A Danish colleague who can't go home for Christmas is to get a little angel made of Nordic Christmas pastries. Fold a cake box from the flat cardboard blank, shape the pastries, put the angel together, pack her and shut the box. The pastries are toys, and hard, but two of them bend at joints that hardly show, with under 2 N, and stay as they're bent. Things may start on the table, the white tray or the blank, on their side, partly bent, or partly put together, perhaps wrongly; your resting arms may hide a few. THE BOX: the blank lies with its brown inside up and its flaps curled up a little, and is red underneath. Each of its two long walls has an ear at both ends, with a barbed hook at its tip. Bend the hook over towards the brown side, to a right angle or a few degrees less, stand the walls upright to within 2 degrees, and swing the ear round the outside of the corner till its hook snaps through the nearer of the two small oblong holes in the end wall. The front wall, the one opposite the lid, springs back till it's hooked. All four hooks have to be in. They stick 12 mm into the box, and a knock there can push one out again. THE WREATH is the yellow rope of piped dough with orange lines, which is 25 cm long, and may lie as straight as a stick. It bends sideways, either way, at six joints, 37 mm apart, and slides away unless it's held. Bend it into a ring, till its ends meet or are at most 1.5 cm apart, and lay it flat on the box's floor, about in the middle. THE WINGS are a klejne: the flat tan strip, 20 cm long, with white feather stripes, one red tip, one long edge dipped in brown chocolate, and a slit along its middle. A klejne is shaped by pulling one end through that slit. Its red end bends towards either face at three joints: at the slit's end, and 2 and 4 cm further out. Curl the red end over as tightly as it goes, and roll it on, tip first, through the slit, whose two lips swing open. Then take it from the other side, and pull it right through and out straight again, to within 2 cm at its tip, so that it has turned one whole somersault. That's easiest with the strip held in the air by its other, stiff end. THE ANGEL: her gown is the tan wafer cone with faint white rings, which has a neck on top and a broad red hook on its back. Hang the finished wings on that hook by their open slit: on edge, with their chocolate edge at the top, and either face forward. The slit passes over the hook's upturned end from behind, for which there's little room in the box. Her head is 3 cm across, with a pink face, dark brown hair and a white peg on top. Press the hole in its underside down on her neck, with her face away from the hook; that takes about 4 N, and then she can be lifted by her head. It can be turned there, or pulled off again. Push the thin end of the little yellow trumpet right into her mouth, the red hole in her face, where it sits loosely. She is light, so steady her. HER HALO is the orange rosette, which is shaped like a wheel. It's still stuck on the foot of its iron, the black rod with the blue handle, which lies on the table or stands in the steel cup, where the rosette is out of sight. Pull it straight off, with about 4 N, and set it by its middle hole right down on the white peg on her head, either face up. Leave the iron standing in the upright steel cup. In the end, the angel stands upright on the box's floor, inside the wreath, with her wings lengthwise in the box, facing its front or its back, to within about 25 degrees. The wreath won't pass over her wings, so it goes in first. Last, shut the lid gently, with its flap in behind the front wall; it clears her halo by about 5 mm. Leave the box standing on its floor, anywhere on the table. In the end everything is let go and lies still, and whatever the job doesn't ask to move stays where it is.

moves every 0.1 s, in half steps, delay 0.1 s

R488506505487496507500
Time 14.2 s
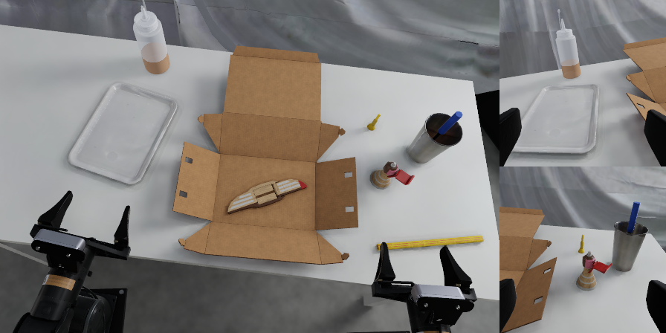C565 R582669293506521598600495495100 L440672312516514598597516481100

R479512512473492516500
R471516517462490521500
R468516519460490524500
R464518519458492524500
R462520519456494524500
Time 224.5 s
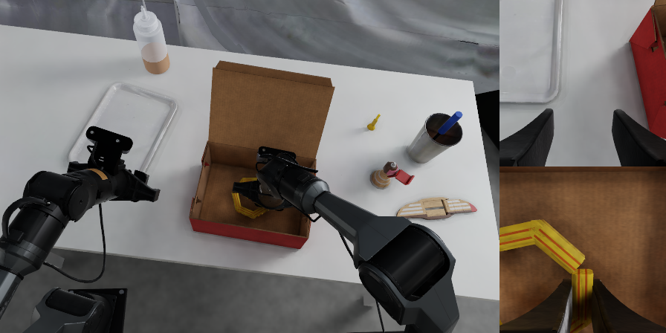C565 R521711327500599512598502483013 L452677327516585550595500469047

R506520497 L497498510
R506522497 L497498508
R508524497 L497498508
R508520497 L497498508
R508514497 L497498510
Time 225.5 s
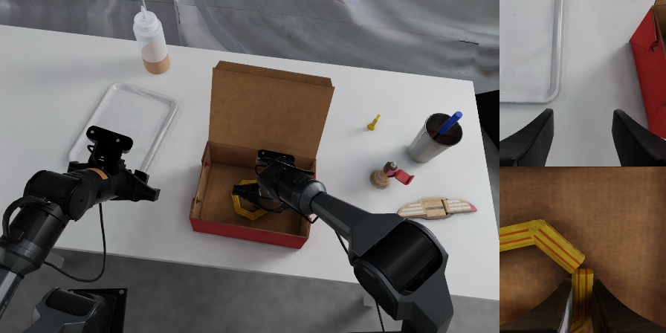C565 R520714327500599512598502483013 L452677327516586549595500469047

R508506497 L499498506
R506506497 L498498504
R506506497 L500498504
R504506498 L500498504
R504504498 L500498504
R504504498 L500498504
R506504497 L500498504
R506504497 L500496504
R504504498 L500496504
R504504498 L500498502
R504504498
R504504498
R504504498498500498515
R504504498498500498515
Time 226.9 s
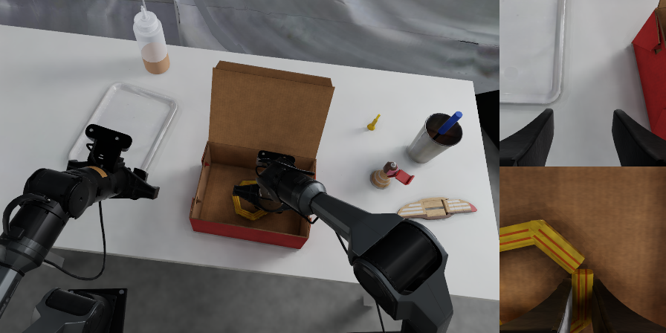C565 R521715327500599512598502482015 L452677328516585550595500470047

R504502498500500498512
R504502500
hold
hold
hold
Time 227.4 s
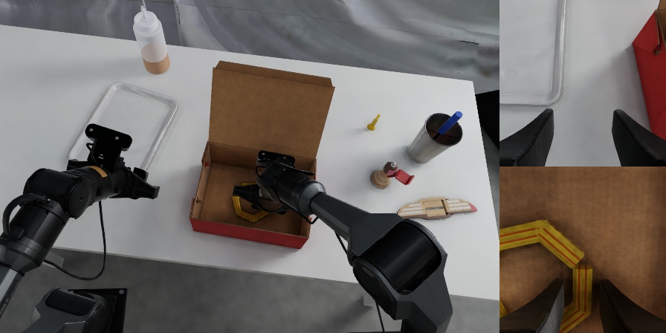C565 R521715327501599512598501483027 L452676328516585550595500470047

hold
R504456498
R504412496
R502372496
R500350498
R500392496
R501440494
R501476494
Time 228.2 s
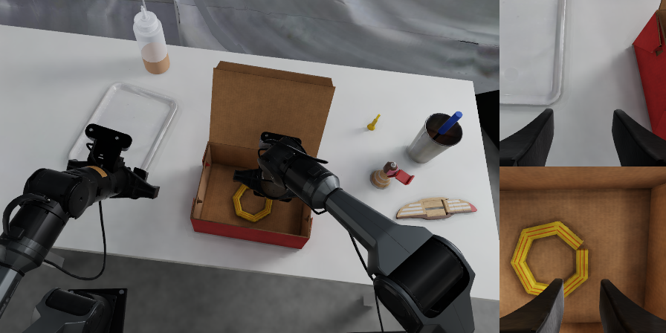C565 R521695327502599512598500482027 L452676328516585550595500470047

R500486496
R498486498
R498486498
R498486498
R498486498
R498486498
R498488500
R498490500
R500494502
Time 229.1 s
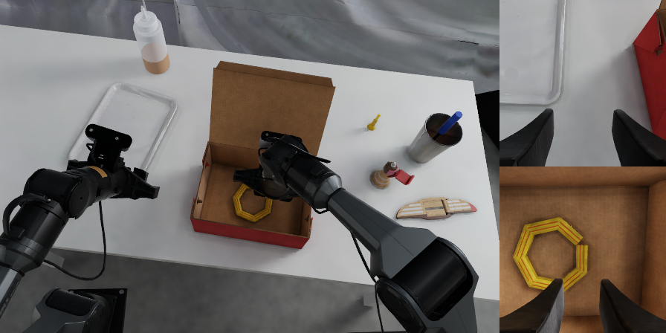C565 R521693327501599512598501482027 L452677328516585550595500470047

hold
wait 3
R535476513502490502500
R568454524504482502500
R587448526506474499500
R588454522506472497500
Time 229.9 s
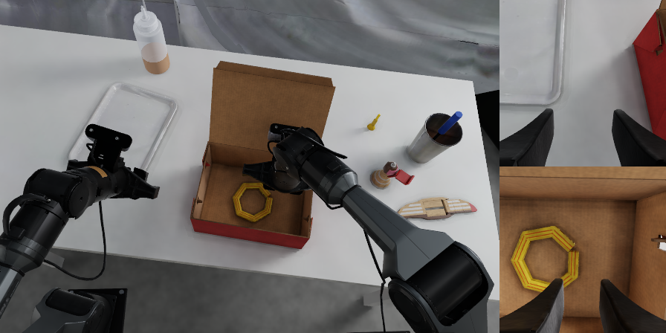C565 R527688330499599514599503488027 L452677328516585550595500470047

R578466515504472498500
R575472513504472496500
R578476515504472496500
R576478515504472496500
R580484517503472494500
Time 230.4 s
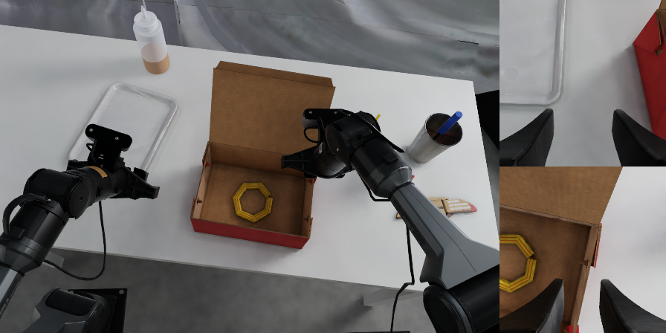C565 R546679335497598518600501508027 L452677328516585550595500470047

R582490517501470494500
R580494515501472492500
R580502515499470492500
R580506517497470492500
R578508517497470492500
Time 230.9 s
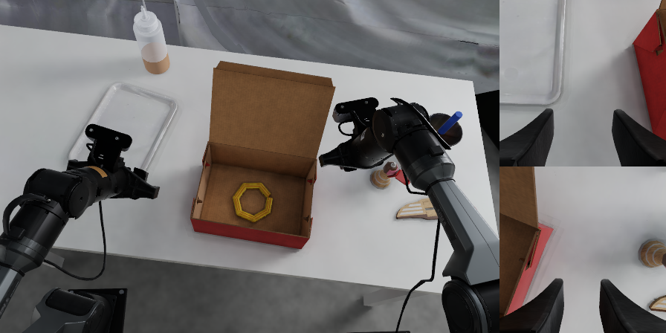C565 R561677338498598519597497525027 L452677328516585550595500470047

R580516521495470492500
R578528521493470495500
R576534521492470495500
R568538518492472495500
R558538515492476497500
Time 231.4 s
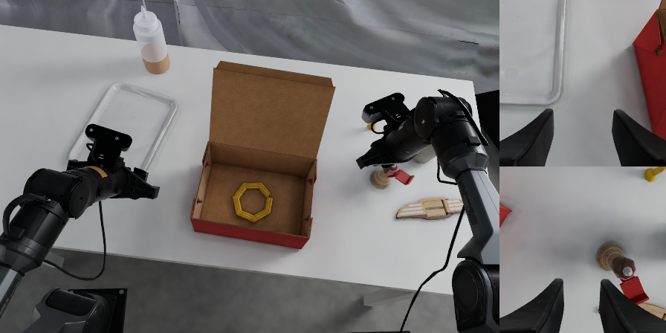C565 R578679342498599516590494544027 L452677328516585550595500470047

R547536514492480499500
R539532513494484499500
R531528509494486501500
R517522507496492500500
R512520505496492500500
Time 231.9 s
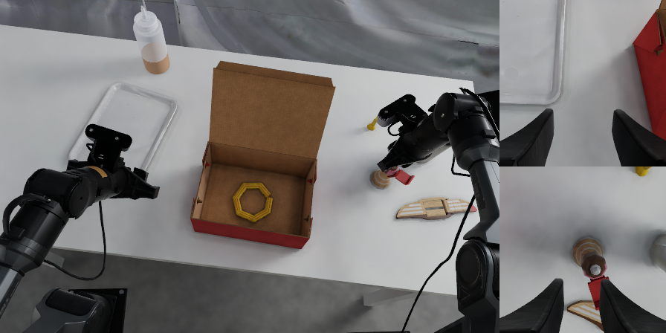C565 R587683344498599513583494555027 L452677328516585550595500470047

R510520505496494500500
R512520505496494500500
R514522505496494500500
R515522507496494500500
R515522507496494502500
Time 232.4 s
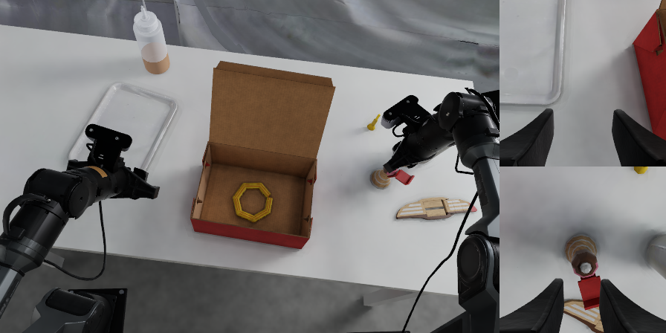C565 R590684345498599512581494559027 L452677328516585550595500470047

R508518505
R502516502
R498514502
R498514502
R498514502
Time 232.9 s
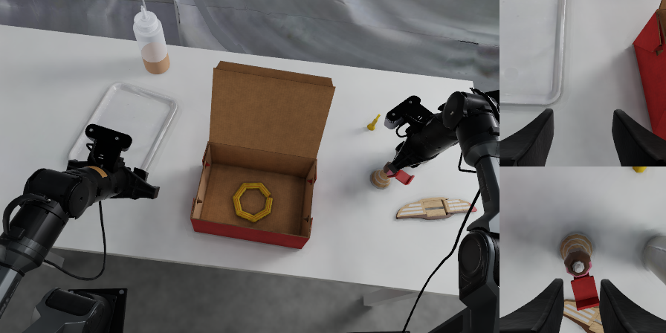C565 R592685345497599512579495561027 L452677328516585550595500470047

R498514502
R498512502
R498510500
R498506500
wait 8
R498512500496500500500
R498522502494500501500
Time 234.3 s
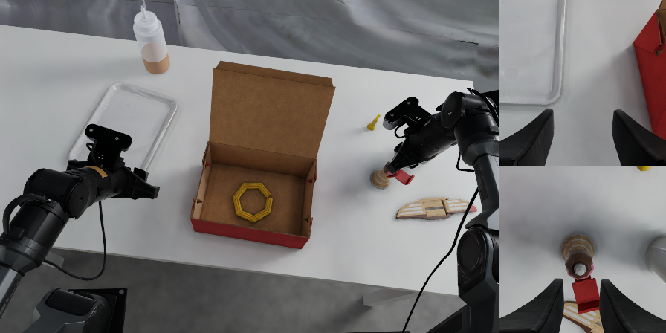C565 R591687345497599510579496561027 L452677328516585550595500470047

R498522502494500501500
R498520504496500500493
R499514506496500500493
R499514508
R499512506
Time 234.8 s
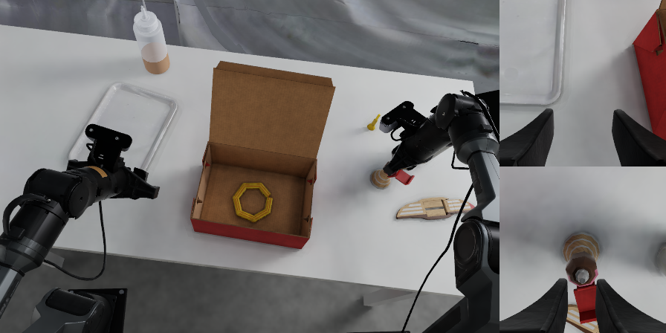C565 R591692346496600506579500561021 L452677328516585550595500470047

R499512506
R498512504
R498512504
R498508504
R498504504
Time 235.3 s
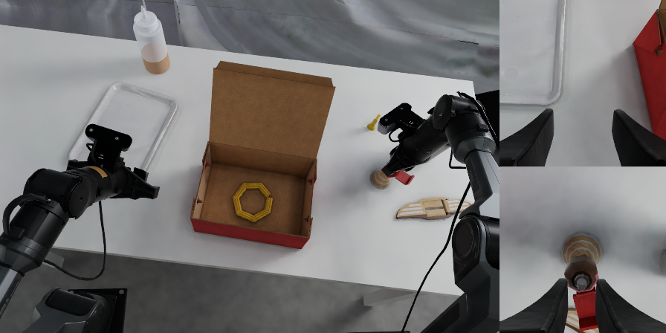C565 R591694346496600505579501561021 L452677328516585550595500470047

R498502504
hold
hold
hold
hold
hold
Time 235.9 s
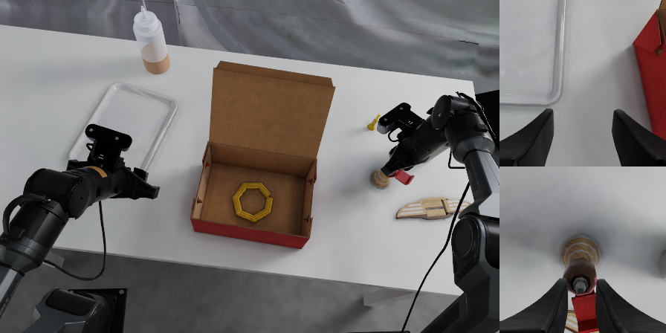C565 R591695346496600505579500561021 L452677328516585550595500470047

hold
hold
R502500498498500500479
R502500500498500500479
R502500500498500500492
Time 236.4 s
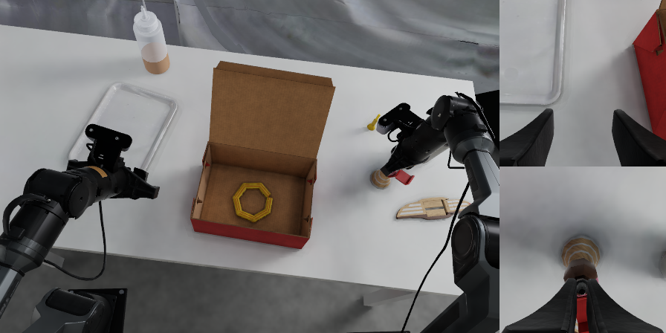C565 R591695346496600505579500561006 L452677328516585550595500470047

R502500498498500500494
R502500500500500500494
R500500500500500500494
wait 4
R502488498
R502474498502500498494
R502464498504500498494
R502452502508500497494
R500456502508500499494
R502464502506500499494
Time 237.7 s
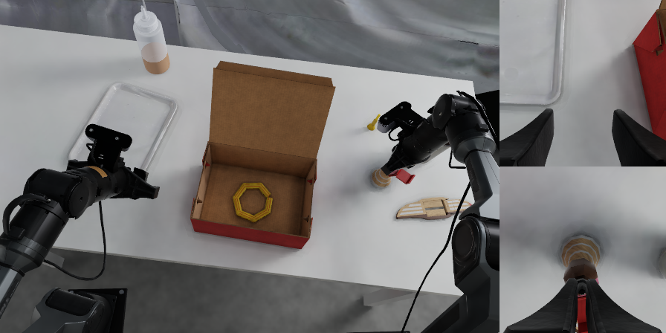C565 R591693346496600506580499561006 L452677328516585550595500470047

R502474500
R502478500
R502478502
R502478502
R502478500
R502480500
R502480500
R502480500
R502480500
R502480500
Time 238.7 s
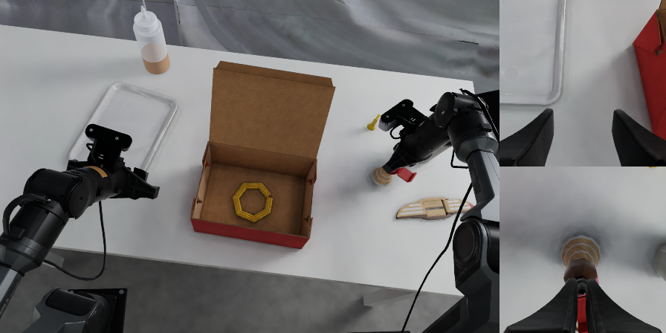C565 R591691346496600507580499561006 L452677328516585550595500470047

R502482500
R502488502
R502494502
hold
hold
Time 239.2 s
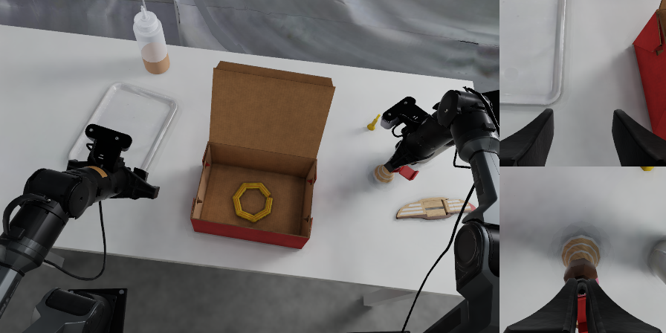C565 R591689346496600509579498561006 L452677328516585550595500470047

hold
R489484491504516502494 L520494494510512495500
R478466482508530505494 L539490489519522490500
R464454475511542509494 L555486485527530490500
R452450474511546513494 L565484482531534487500
R446454477511548515494 L567482480533534487500
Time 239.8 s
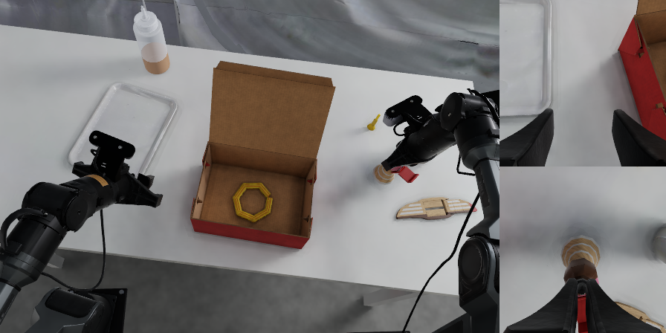C565 R588683343496599512588498548006 L456676327524579556592500461047

R444456479512548517494 L568480480533536487500
R444460479512548519494 L568480478533536487500
R444460479512548521494 L570480476533536487500
R442464479510546523494 L572480474533534489500
R442464479510546523494 L574478473533534489500
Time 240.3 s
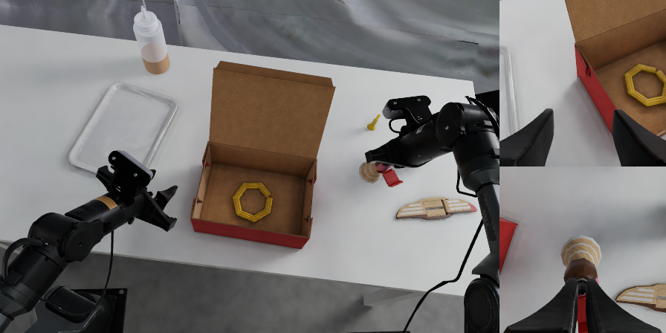C565 R576672337491597523599506514006 L471673322546562564578505438047

R442468479508546523494 L576476471531534491500
R442470479506546526494 L576474469533536491500
R444472479504546528494 L579474467534534493505
R442474479504544528494 L581474465534534493505
R444478479502542528494 L583474465532532495500
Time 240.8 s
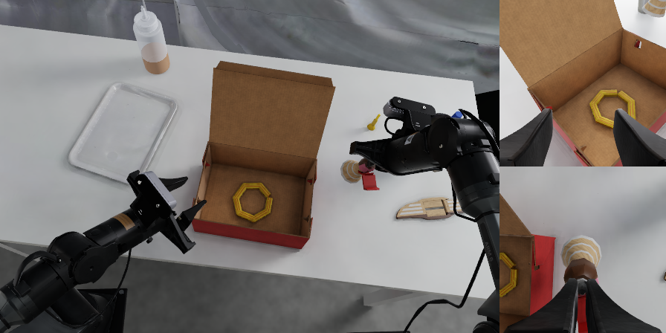C565 R566665333485594529597519487006 L485669316563546562563516424050

R444482481500540528494 L585476464532528499500
R459488488500530522494 L564486474524520502500
R461492487500530520494 L562488474524516504500
R459492486498530522494 L568486472526514504500
R463492489498528520494 L562484474524512504500
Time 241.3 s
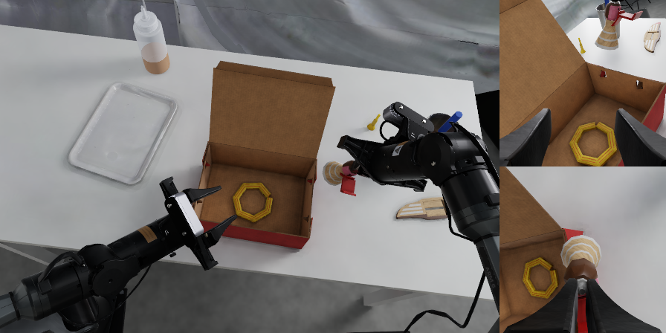C565 R557661328479592533588533465006 L500665309575534557549531418051

R457492486496530522494 L560480477524508504500
R450494482494534527494 L560480477522506504500
R444496479491538529494 L543482484516504503500
R442498479487540531494 L523488492508502501500
R442500477485540531494 L510494497
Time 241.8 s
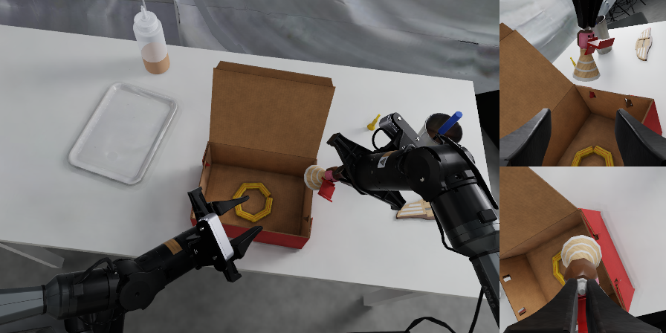C565 R547659323472590534569543442006 L510662305577528558543545421051

R442502477483540530494 L508498497
R444506477480538528494 L508498497
R446508479480536526494 L508498497
R461508485486526519494 L508498497
R467510489487524517494 L508498497
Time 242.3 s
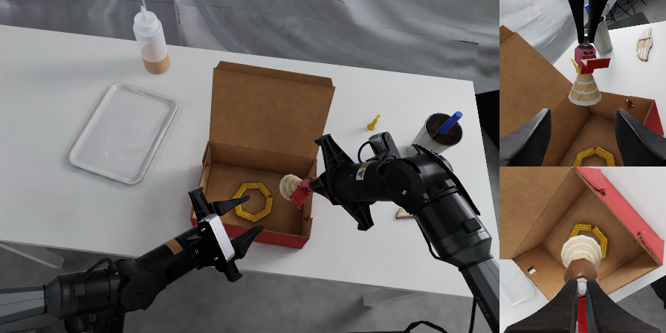C565 R538660318465589530547544423006 L511663305577528558542545422051

R469510491489522515494 L508496497
R469510491487520513494 L508496497
R471510493489518513494 L508496497
R482508496493512509494 L506496497
R484510497495510507494 L506496497
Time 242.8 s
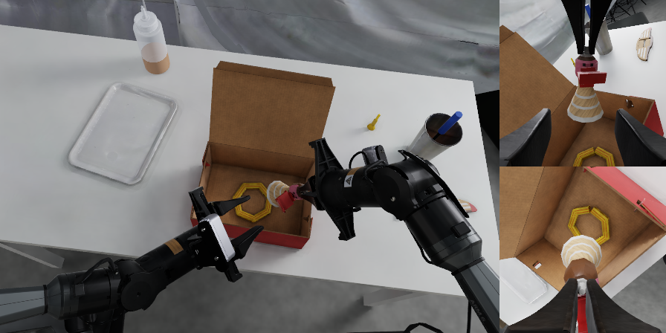C565 R533661315462588528532541415006 L511663305577528558542545422051

R484512497493510507494 L506496497
R482512498493512507494 L506496497
R480514496491512507494 L506498497
R482514498493510507494 L506496497
R486514501494508505494 L506496497
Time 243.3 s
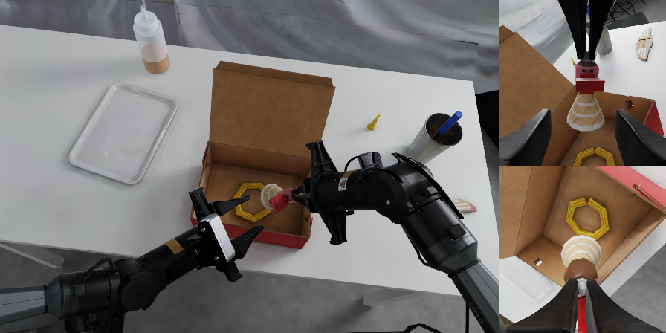C565 R530661314461588527525539411006 L511663305577528558542545422051

R490514503496504502494 L508498497
R492512505 L508498497
R494514505 L506496497
R494514505 L506496497
R494512505 L506496497
R495512507 L506496497
R495512507 L506496497
R495512507 L506498495
R494514505 L506498495
R494514505 L506498497
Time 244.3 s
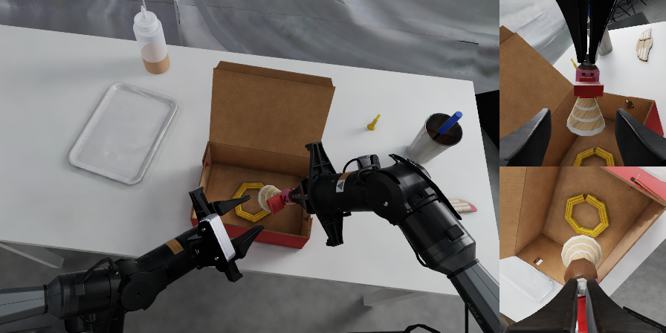C565 R529661313460588527523538410006 L511662305577528557542545421051

R496510504 L506498497
R496510504 L506498497
R496510504 L504498498
R496510504 L504498498
R496510502 L506498497
R496508502 L506498497
R498506502 L506498497
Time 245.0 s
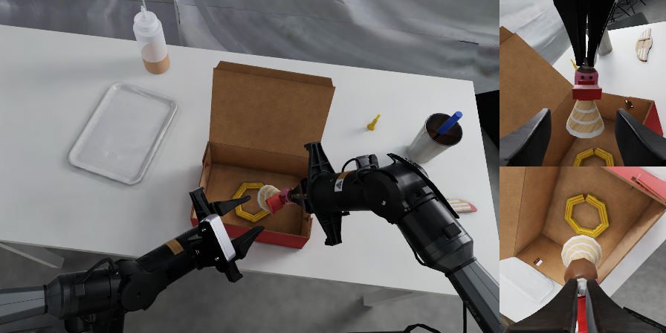C565 R529662314460588527523537410006 L511662305577528557542545421051

R498506502 L504498498
R498506502 L504498498
R498506502 L504498498
R498506502 L504498498
R498506502 L506498497
R498504500 L506500497
L504498498
L504498498
L504498498
L519500506500500498492
L531502511498502498492
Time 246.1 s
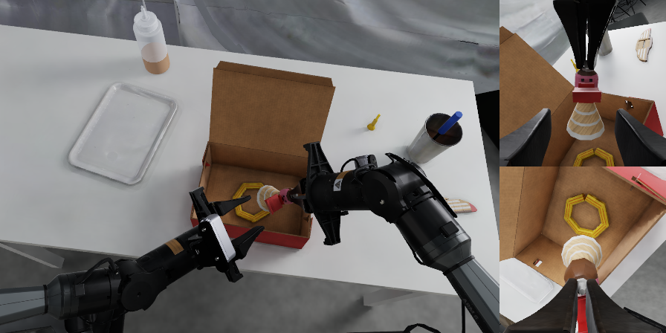C565 R529663314460588526522537410006 L511662305577528557542545421050

L531502513498502496495
L527500514
L523504512
L521504512
L515502511
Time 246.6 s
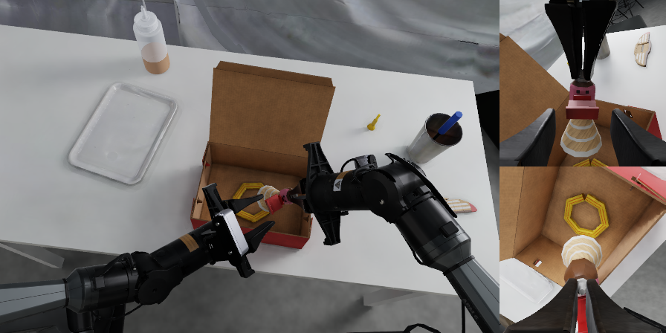C565 R529663314460588526522537410006 L516663307578528556542544420044

L515500511500500500494
L515500511500500500494
L515500513
L513502511
L509502507
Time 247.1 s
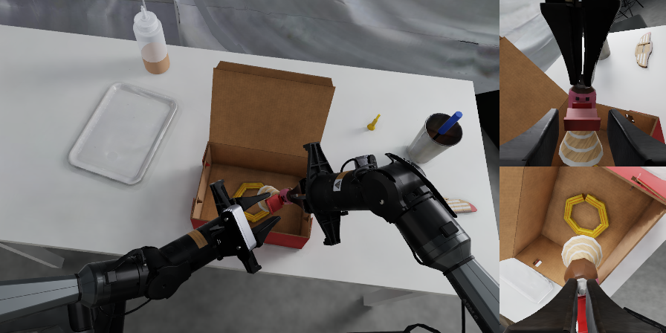C565 R529663314460588526522537410006 L519664309578528556542544420039

L506500503
L504500504
L502500504
hold
hold
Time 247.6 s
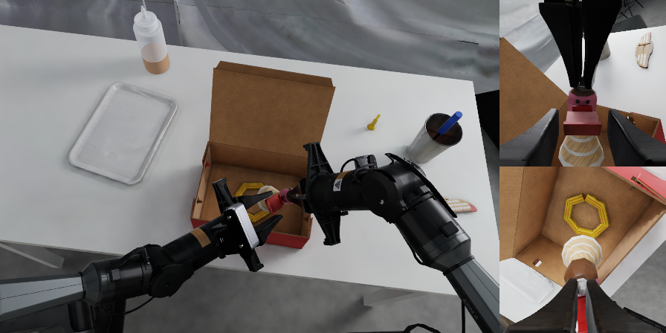C565 R529663314460588526522537410006 L520664310578528556542544420039

hold
L502500502500500500494
L502500502500500500494
L502500500500500500488
L500498500500500498488
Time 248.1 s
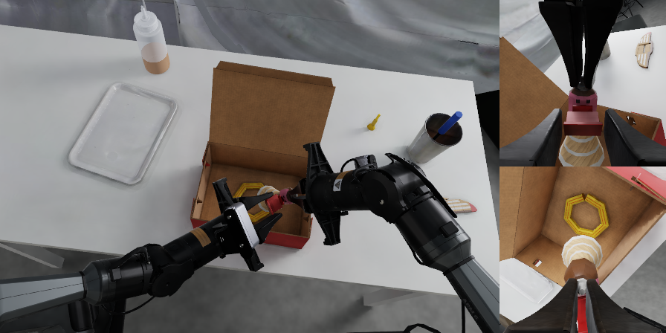C565 R529663314460588526522537410006 L520664310578528556542544420029

L500498500500500498488
L500498500500500500488
L502498500502500500494
L502498500502500500494
L502498500502500500494
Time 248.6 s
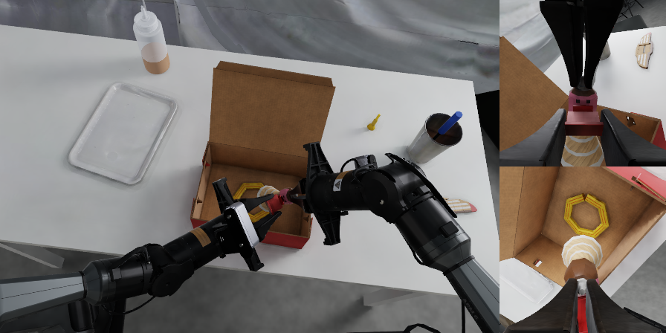C565 R529663314460588526522537410006 L520664310578528556542543420027

L500498500502500500504
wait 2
R500502500508486495494
R498502502515472493494
R498502502521460488494
R498500502525454488494
R500500500525454488494 L500496502
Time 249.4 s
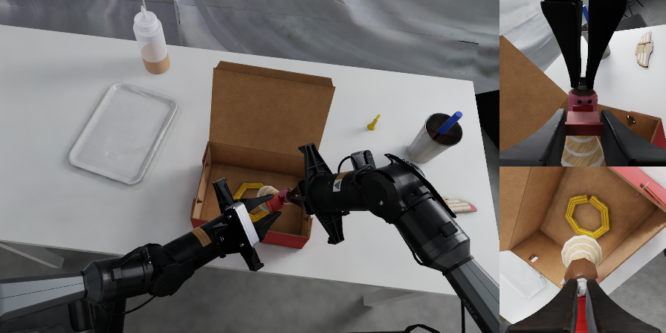C565 R529663314460588526536541416006 L520665310578528556542544420027

R500498500527454488494 L500496502
R500496500527454488494 L500494500
R500496498529450485494 L502494500
R502498498529448485494 L502494500
R502498498529448485494 L502494498
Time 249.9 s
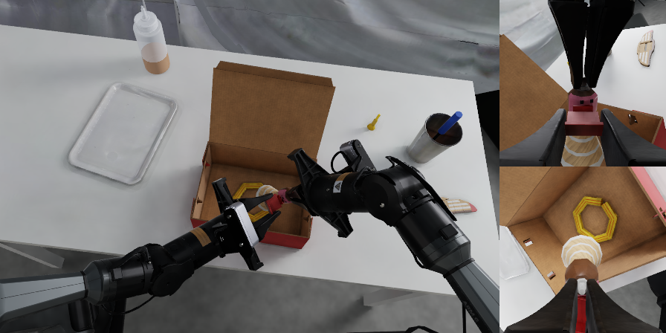C565 R528663315458587528560549437006 L520665310577528557542544421027

R500496498529448485494 L502494498
R502496498529446485495 L502494498
R502498496531444483495 L502494498
R502498496533444483494 L504496498
R500498496532444481494 L504496498
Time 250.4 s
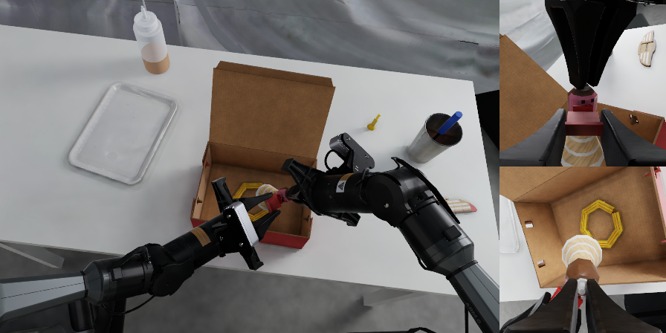C565 R528663315456585529577552464006 L520665311577528557542544421027

R500498496530444481494 L504496496
R500498496530444481494 L502496496
R499498494531444483494 L504496496
R501498494529446485494 L504496496
R501498494527450488494 L504496496
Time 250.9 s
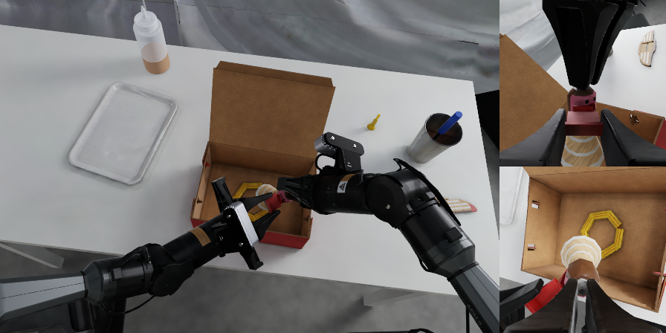C565 R528663315455584529589546503006 L519665311577528557542544421027

R499498492525452488494 L504494496
R499498492525452488494 L504494496
R499498492517468490494 L504496496
R499498492508482495494 L504496496
R499498494502492498494 L504496496
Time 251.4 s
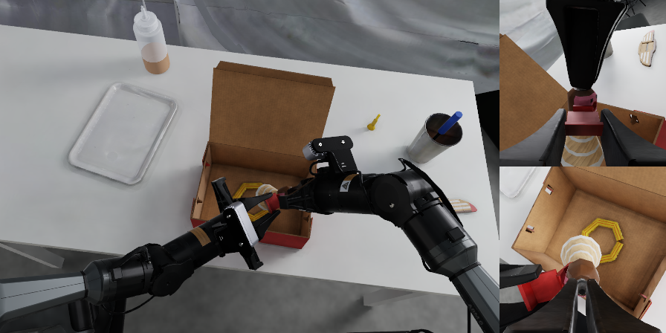C565 R527663315453584529587537534006 L519665311577528557542544421027

R501498494 L504496496
R499498494 L504494496
R499498494 L504496496
R499498494 L504496498
R499498494 L504496498
R499498494 L504496498
R499498494 L504496498
R499498494 L504496498
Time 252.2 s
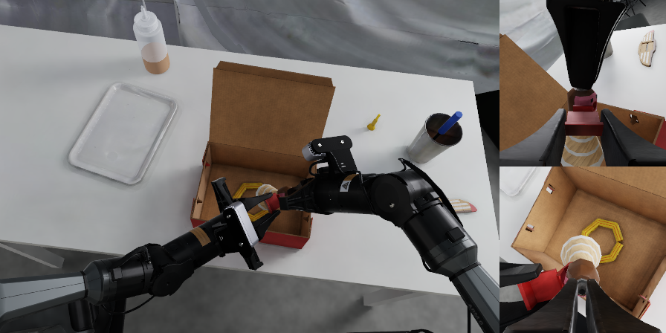C565 R527663315453584528586537535006 L519665311577528557542544421027

R499498494 L502496498
R500498496 L502496498
L502496498
L502496498
hold
R500498498508486497494 L502496498
R500498498515472493494 L502496498
R500498498521462490494
